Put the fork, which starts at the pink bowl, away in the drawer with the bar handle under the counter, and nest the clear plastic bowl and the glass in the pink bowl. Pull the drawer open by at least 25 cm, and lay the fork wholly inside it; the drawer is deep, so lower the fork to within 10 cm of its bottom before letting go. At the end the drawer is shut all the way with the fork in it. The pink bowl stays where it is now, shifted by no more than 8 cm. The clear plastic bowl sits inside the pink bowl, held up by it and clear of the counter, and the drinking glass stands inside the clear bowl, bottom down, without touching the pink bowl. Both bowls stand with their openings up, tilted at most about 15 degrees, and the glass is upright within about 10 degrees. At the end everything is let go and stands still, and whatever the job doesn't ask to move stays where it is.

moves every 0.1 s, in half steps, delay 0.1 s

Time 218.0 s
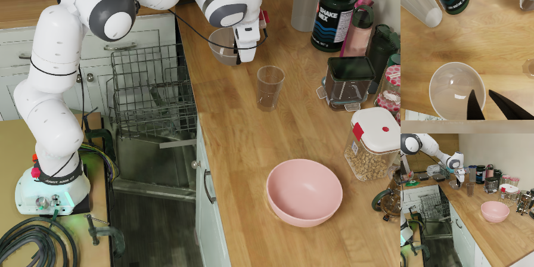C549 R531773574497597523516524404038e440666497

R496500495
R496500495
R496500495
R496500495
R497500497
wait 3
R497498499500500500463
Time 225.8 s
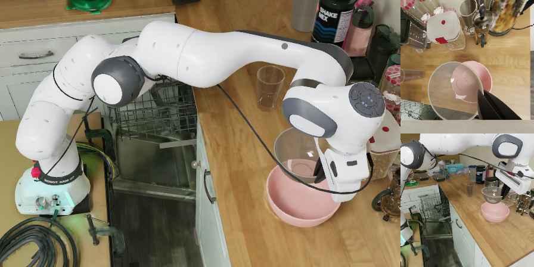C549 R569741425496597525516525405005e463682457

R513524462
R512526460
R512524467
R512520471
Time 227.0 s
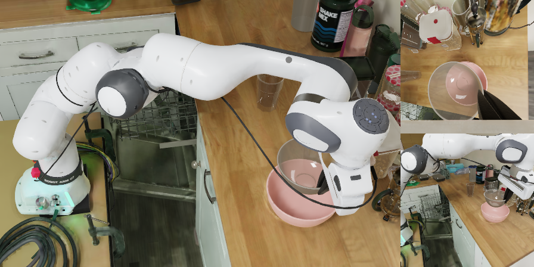C549 R570745419497597524516524404005e465686453

R499496504
R497494505
R495496504
R495498504
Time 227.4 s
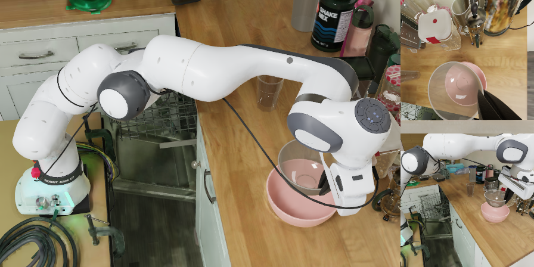C549 R571745419496597524517524404005e465687452

R495500504
R497500503
R497500503
R497500503
R497500503
R495530504
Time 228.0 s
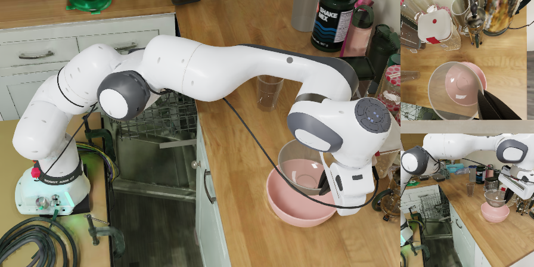C549 R571745419496597523516524404005e465687453

R494560502
R494564502
R494576500500500500496
R494572500
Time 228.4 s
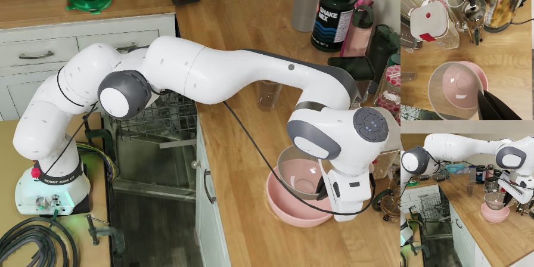C549 R570752419495597524514524404005e465687453

R495558497
R495552497
R497544497
R499536496
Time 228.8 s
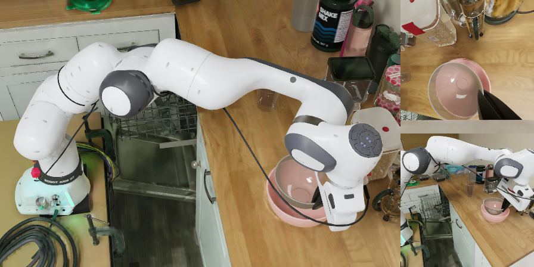C549 R570763420494597524513525404005e466687454

R499524496
R501518496
R501516496
R503516497
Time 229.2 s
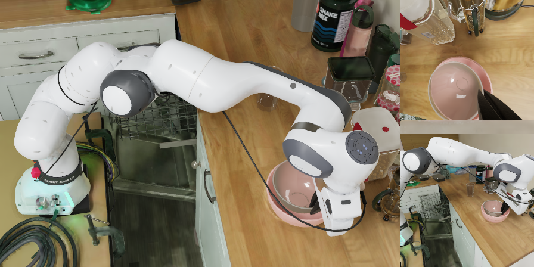C549 R569767420494597524513525404005e466687455

R503518497
R503518497
R503518497
R505516496
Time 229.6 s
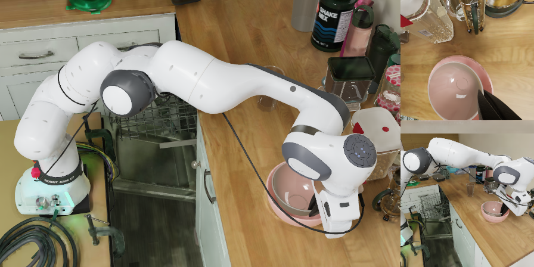C549 R569770420494597524513525404005e466687455

R505510496
R506506498
R506506498
R506506498
R506506498
R506506498
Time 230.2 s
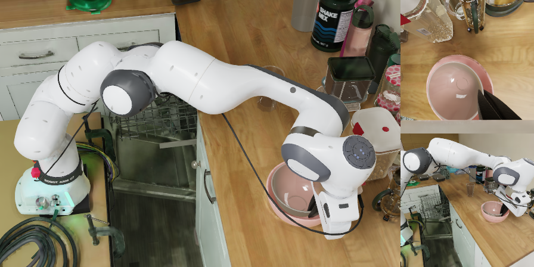C549 R569771420494597524514524404005e466687455

R505506496
R505506496
R504506499
R504506499
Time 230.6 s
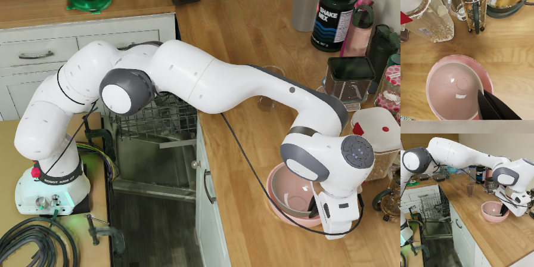C549 R569771419495597523516524404005e466686456

R504504499
R504504499
R504504499
R502504499
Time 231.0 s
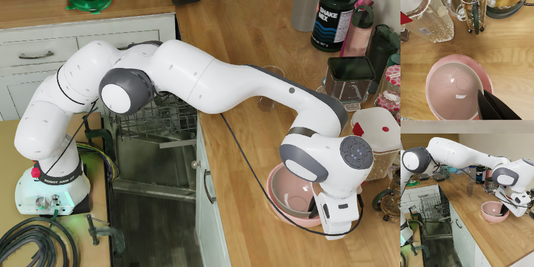C549 R569771419496597524516524404005e465686456

hold
hold
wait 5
R502502499499500503514
R502502499499500503509
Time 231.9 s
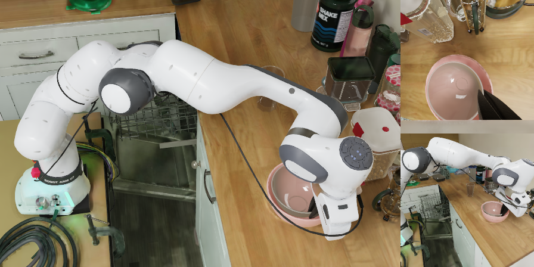C549 R569771419496597524515524404006e465686456

hold
R502492499
R504484499
R503480497
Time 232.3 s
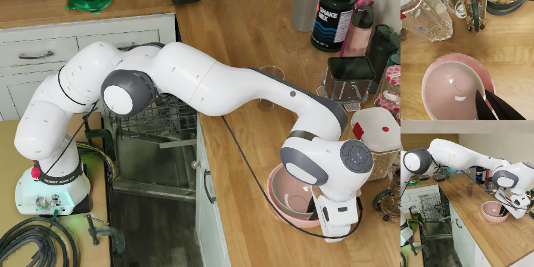C549 R569773420495597524515524404013e466687456

R499452498
R496426499
R493400504
R490386507
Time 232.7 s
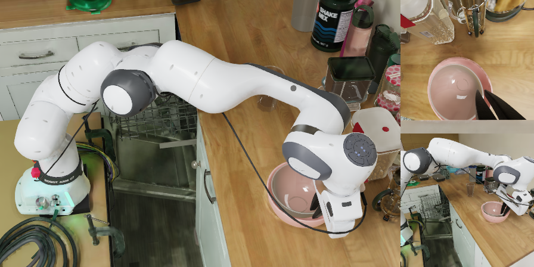C549 R571765419496597523516524404013e466686455

R485400532
R479420553
R475444565499502503500
R469468581497502503500
